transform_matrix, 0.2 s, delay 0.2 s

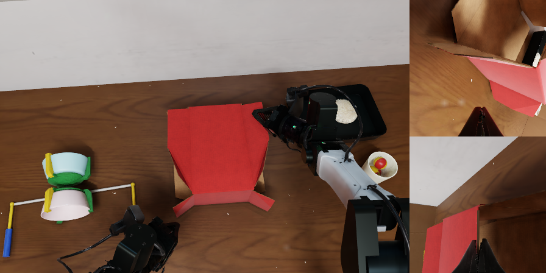R 512 -160 166, 66 65 -37, 1 -51 -86, 3. L 247 64 136, 61 -48 -63, 44 -45 77, 0. Camera 69 3 896, 47 -3 -88, -8 -100 -1
right matrix: 0.748 0.014 0.663 0.512 -0.566 -0.508 0.649 -0.160 0.346 -0.861 -0.372 0.166; gripper: 0.003
left matrix: 0.657 0.442 0.610 0.247 0.751 -0.452 -0.482 0.064 0.063 0.775 -0.629 0.136; gripper: 0.000

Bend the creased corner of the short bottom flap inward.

right matrix: 0.740 0.011 0.673 0.514 -0.571 -0.518 0.637 -0.161 0.355 -0.855 -0.377 0.166; gripper: 0.000
left matrix: 0.702 0.436 0.563 0.246 0.712 -0.433 -0.553 0.062 0.002 0.789 -0.614 0.121
